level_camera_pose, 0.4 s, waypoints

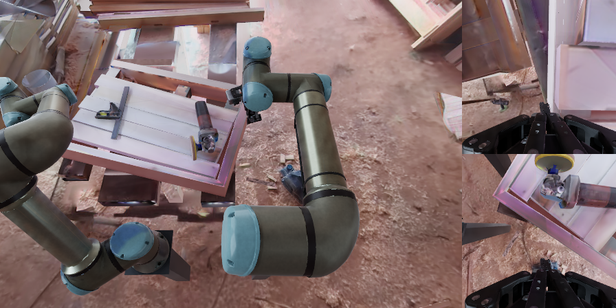R 79 769 584, 1 100 0, -31 0 95, 1. L -759 959 624, 0 100 0, 96 0 -28, 0. Camera 1048, 1 87 50, 100 -1 0
R520692396501600500469500595001 L310740406500600500596500472000

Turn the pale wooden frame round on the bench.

R518691390501600500476500597000
